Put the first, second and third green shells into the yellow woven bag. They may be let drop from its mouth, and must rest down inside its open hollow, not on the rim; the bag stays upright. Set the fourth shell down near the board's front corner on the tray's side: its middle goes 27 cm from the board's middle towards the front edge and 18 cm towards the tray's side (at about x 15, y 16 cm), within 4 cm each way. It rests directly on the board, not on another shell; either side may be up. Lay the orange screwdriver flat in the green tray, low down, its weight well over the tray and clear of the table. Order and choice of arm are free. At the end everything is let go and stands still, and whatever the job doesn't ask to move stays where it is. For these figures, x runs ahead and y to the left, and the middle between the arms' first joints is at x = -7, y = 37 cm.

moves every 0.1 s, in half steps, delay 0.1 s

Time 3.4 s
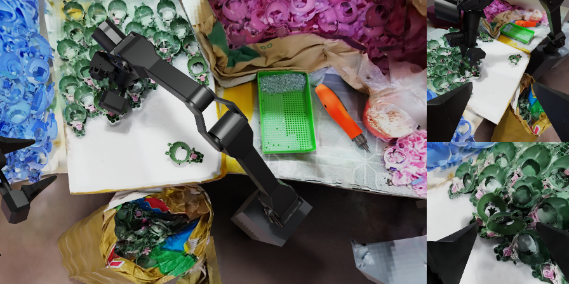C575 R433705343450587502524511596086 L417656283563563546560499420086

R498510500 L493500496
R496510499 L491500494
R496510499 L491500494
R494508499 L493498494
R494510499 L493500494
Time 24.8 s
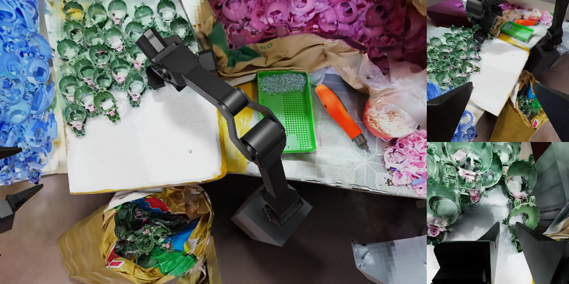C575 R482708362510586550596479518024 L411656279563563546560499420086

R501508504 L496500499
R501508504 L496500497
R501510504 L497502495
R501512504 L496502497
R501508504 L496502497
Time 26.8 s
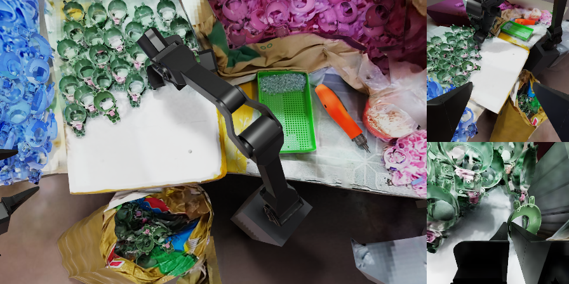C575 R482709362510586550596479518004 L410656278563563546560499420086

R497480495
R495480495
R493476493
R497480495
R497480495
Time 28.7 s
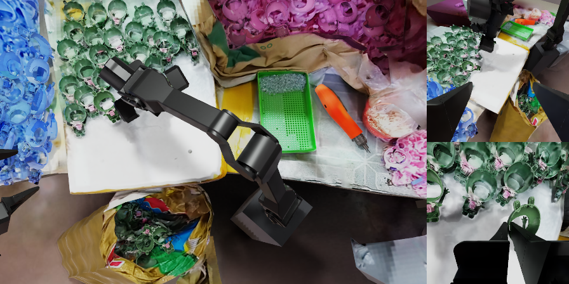C575 R456702330488590541578483560004 L410656278563563546560499420086

R417506275484416497496
R441506268484414497496
R469506271486416497496
R495506285486422497496
R514504311488430498496
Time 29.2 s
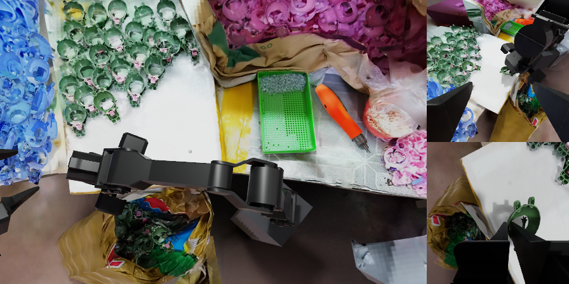C575 R443703274470595512519493598004 L410656278563563546560499420086

R523502346490442498496
R525500387494456499496
R518500434496474499496
R507500475498490500496
hold
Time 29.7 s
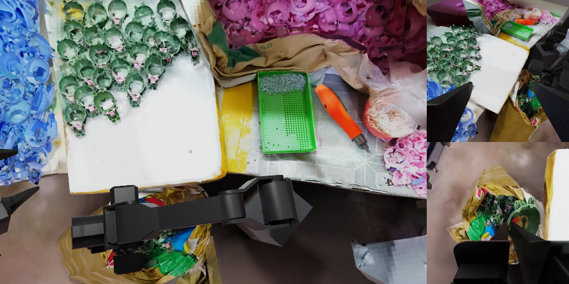C575 R447703250469595496486499599004 L410656278563563546560499420086

hold
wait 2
R495518497
R479562483501496496496
R469614473502494490496
R470646467503492486496
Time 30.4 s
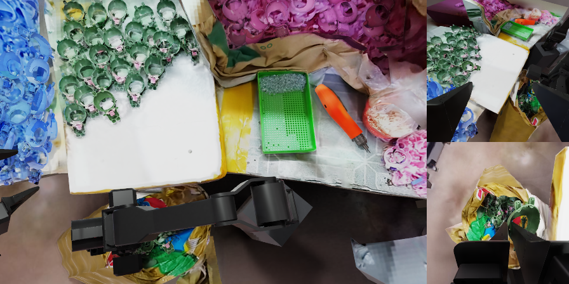C575 R444714247472596496484499599004 L410656278563563546560499420086

R482642470502492488496
R494596478502494492496
R500542492
R498508498
hold
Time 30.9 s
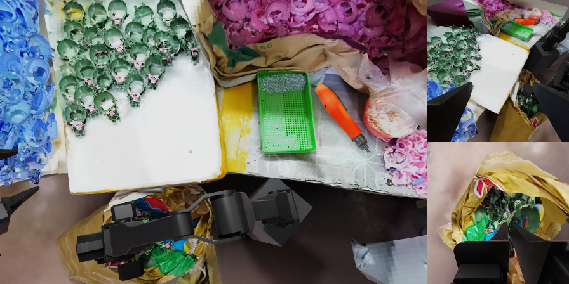C575 R442735243478598496480499598004 L410656278563563546560499420086

hold
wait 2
R500498502500500500540
R500496500500500500540
R498486500500500500540
R498478502500500502525
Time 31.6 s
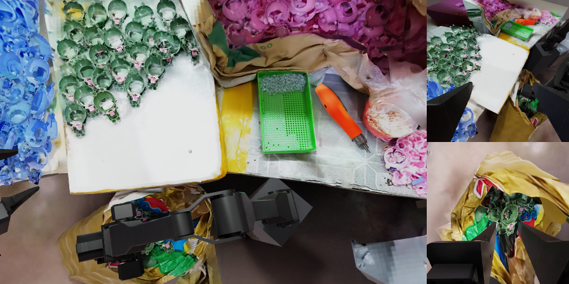C575 R442734243479598497480499598051 L410656278563563546560499420086

R500484500500502502507
R502494500
hold
hold
R505488505500504500500
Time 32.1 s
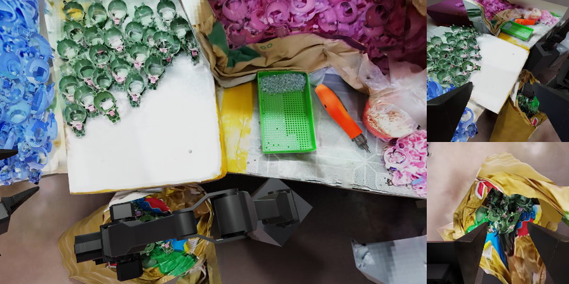C575 R442732243478597496480499598059 L410656278563563546560499420086

R519456518495514503500
R540424535493528507500
R556406546490536508500
R564410546490538508500
R560428537491532506500
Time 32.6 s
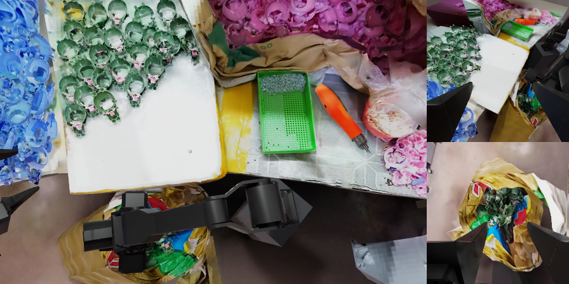C575 R451714251471596497503504600059 L410656278563563546560499420086

R544456525493522505500
R518480510498508502500
R506496501
hold
hold
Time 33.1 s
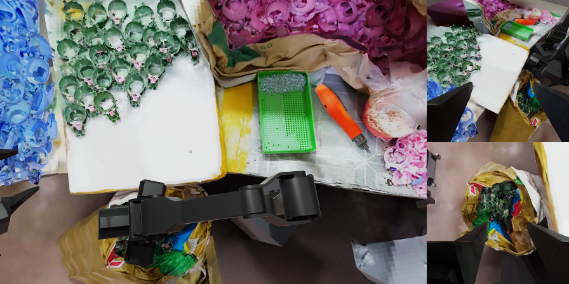C575 R457708254469595498512507599059 L410656278563563546560499420086

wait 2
R494500507500504500500
R481496521500512500500
R461490543502522500500
R444484566504532501500
R433484588504540501500
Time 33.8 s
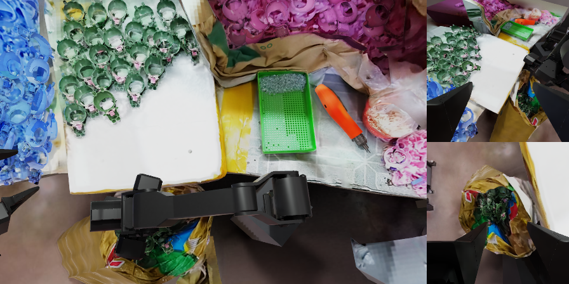C575 R450706261469595503525505597059 L410656278563563546560499420086

R429486608506546499500
R432486625506550499500
R439488637506552501500
R450494643506554501500
R462498643508552502500
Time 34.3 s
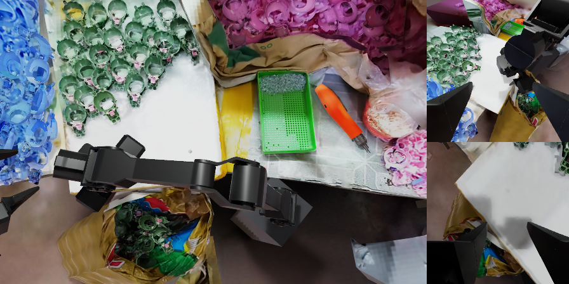C575 R434704292474594521564500577059 L410656278563563546560499420086

R475502640508548502500
R486506628506544501500
R496506607504538501500
R502504580504528501500
R501502545504514501500
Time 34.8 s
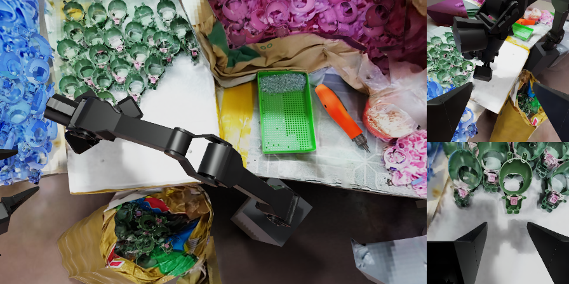C575 R431706322484593534587497550059 L410656278563563546560499420086

R500502518
hold
hold
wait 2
R496522509
R487562524500496500500
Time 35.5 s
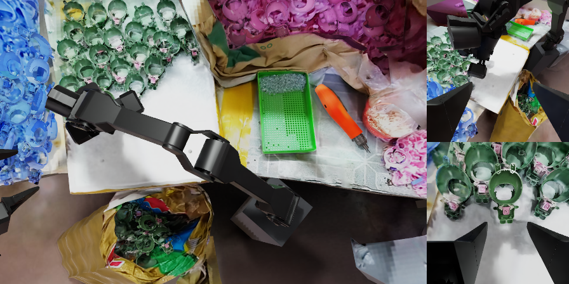C575 R431707324484592535588496548059 L410656278563563546560499420086

R490576531
R496546518
R499510504
hold
hold
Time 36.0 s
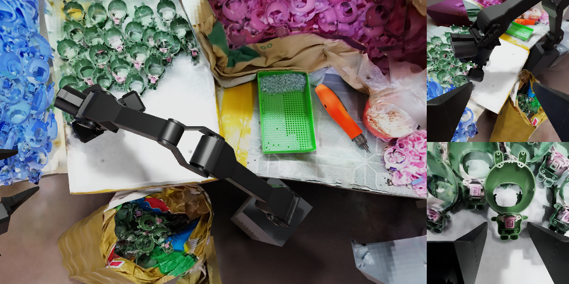C575 R430717328484592535587496550059 L410656278563563546560499420086

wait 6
R500498500500500498460
R498498500500500498460
R498498500500500500460
R500500500500500500471
R500500500500500500471
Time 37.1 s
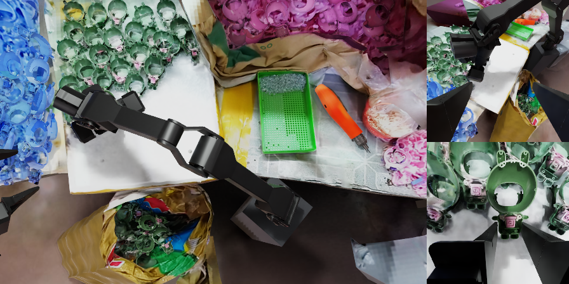C575 R430717328485592535587495550029 L410656278563563546560499420086

R500498502500500500471
R504490499
R507478497
R507474495
R507470495
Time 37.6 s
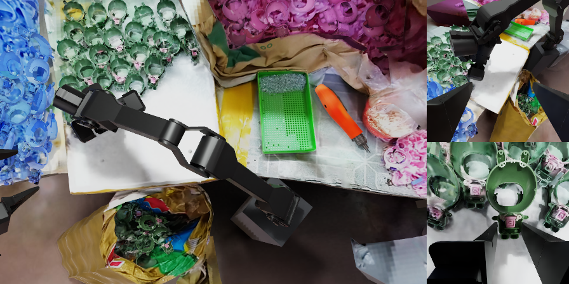C575 R431714327485593535587495550029 L410656278563563546560499420086

R507472495
R507470495
R507470495
R509470496
R505482497
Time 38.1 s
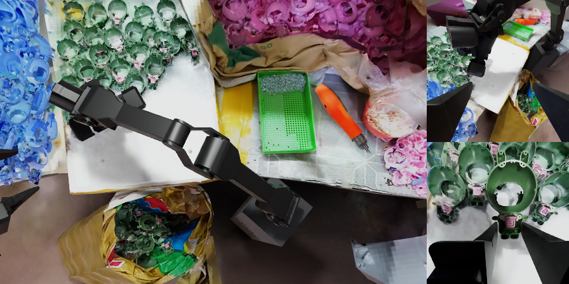C575 R433706326485593535587495550029 L410656278563563546560499420086

R502494498
hold
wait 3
R502500498
R509494498
R523488499
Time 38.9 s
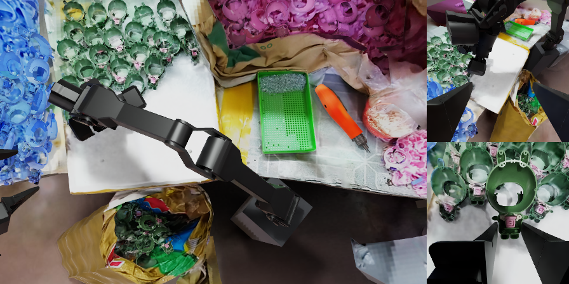C575 R433705326485593535587495550029 L410656278563563546560499420086

R535484497
R549484492
R559482490
R570482486
R577486481
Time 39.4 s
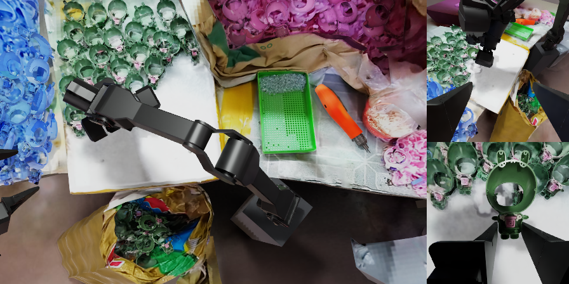C575 R446700324485592535587496549029 L410656278563563546560499420086

R586492479
R589496475
R593504472
R594512468
R595518464
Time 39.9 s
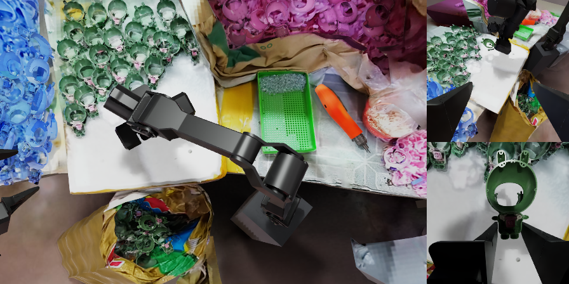C575 R469699317485592535587496549029 L410656278563563546560499420086

R591524466
R586530467
R578532467
R570532469
R559530473
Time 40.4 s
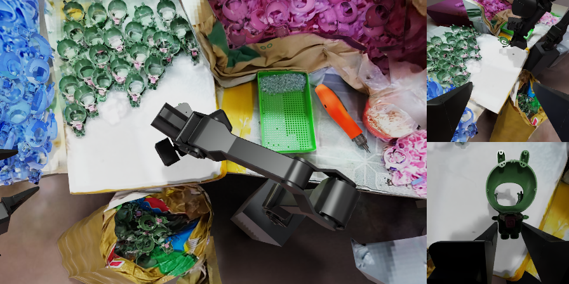C575 R490706309484592535587496549029 L410656278563563546560499420086

R547528479
R534522484
R520514490
R507504495
hold
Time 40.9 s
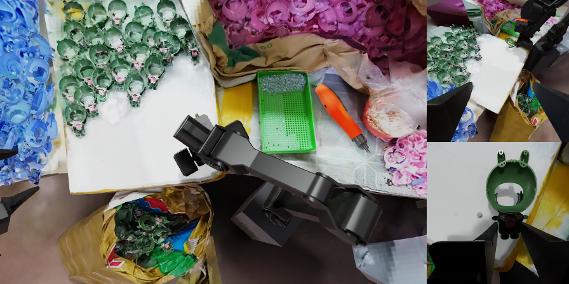C575 R497710305484592535587496549029 L410656278563563546560499420086

hold
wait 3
R500512500
R500534500
R500540500
R500522500
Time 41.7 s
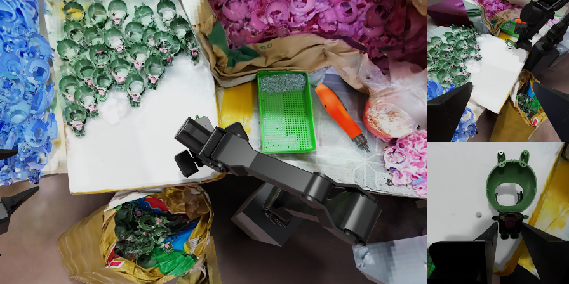C575 R497715305484592535587496549029 L410656278563563546560499420086

R502506500
hold
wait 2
R500500498500500500540
R500500500500500500540
R503490496500500500540
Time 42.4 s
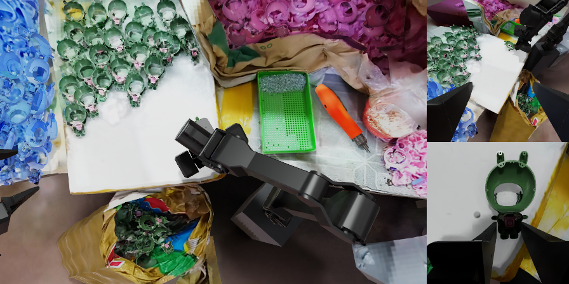C575 R497715305484592535587496549054 L410656278563563546560499420086

R506480491500500500520
R504472489
R504472491
R506472491
R506472491
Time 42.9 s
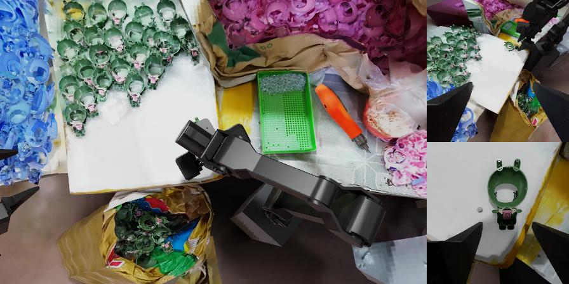C575 R498710303484592535587496550074 L410656278563563546560499420086

R506472489
R504472489
R503484495
R500494498
hold
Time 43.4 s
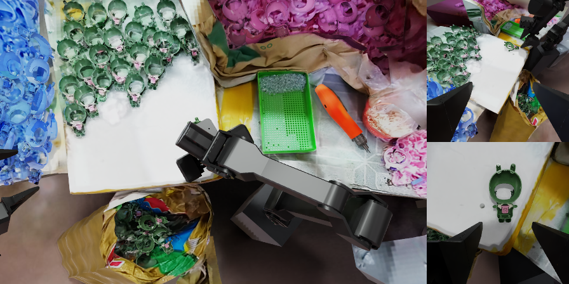C575 R499705301484592535587496550074 L410656278563563546560499420086

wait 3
R502500502
R504500509500500498500
R510498520501498494500
R516498530500498492500
R523498539498498489500
R529498547498498487500
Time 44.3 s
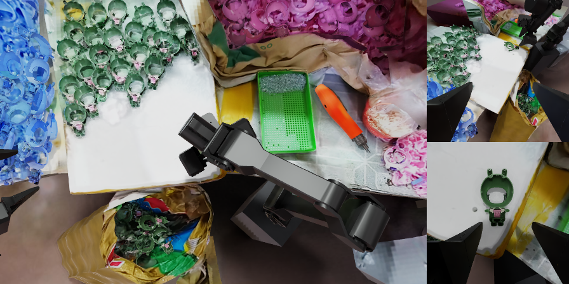C575 R502704306488593535586492550074 L410656278563563546560499420086

R538498553499498485500
R548498557497498485500
R555498558495498485500
R565500560493496484500
R575500560491496484500
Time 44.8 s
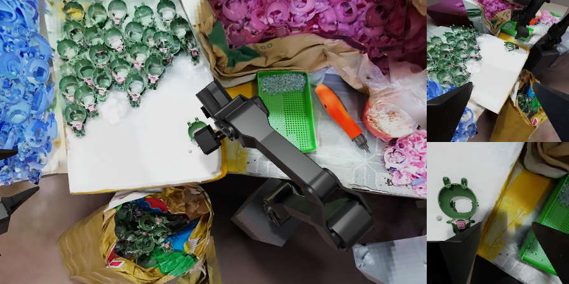C575 R515704320500595531584484552074 L410656278563563546560499420086

R582502560491496484500
R591502555491496486500
R600502549488496487500
R606504540488494489500
R610506533487494491500
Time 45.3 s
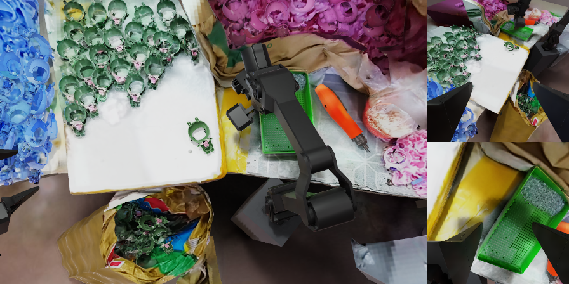C575 R539704333509597522580480556074 L410656278563563546560499420086

R613506525487496493500
R613504517487496495500
R613506505488494498500
R609508496488494500500
R604508491490496500500
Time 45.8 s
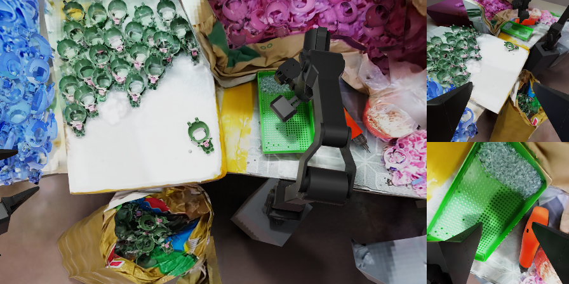C575 R567706336511599511577485562074 L410656278563563546560499420086

R595508487491496502500
R588508481493496503500
R578506479493496503500
R564506478496496501500
R549506481498498502500
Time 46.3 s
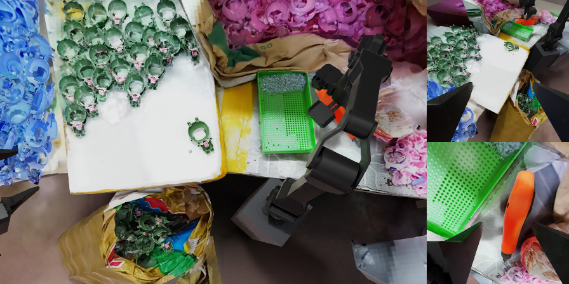C575 R587708331508600505576490565074 L410656278563563546560499420086

R535504487498498502500
R520502492
R509500498
hold
hold
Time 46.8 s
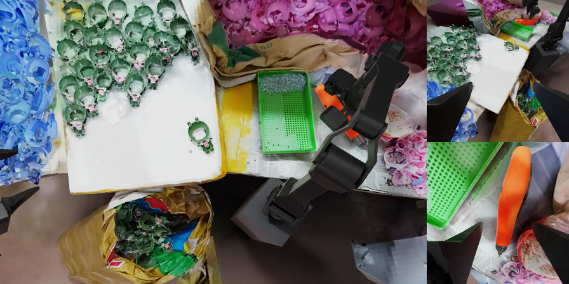C575 R592708329508600504575492565074 L410656278563563546560499420086

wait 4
R505518505500506500500
R513558515500520500500
R517590518500530502500
R512580511500526502500
R505538503500512500500
